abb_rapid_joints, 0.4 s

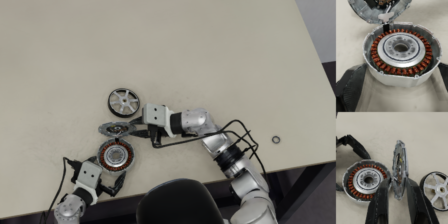R joints -35 -24 15 12 8 17 55, 361 -15 101, 38 86 -34, 92 -33 20, 21. L joints -9 25 -11 -3 -11 21 -37, 318 70 24, 61 -70 -37, -76 -65 0, 82. Camera -120 73 1061, 45 -17 -88, -35 -94 0
T_ROB_R: MoveAbsJ [-35.3,-23.5,15.3,11.7,7.7,16.9,55.0], vmax, fine, tool0;
T_ROB_R: g_MoveTo 21.2;
T_ROB_L: MoveAbsJ [-8.6,25.3,-10.6,-2.8,-11.4,21.1,-37.2], vmax, fine, tool0;
T_ROB_L: g_MoveTo 82.4;

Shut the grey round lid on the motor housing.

T_ROB_R: MoveAbsJ [-29.5,-25.7,20.8,6.3,-2.6,-0.1,50.6], vmax, fine, tool0;
T_ROB_R: g_MoveTo 19.4;
T_ROB_L: g_MoveTo 71.7;
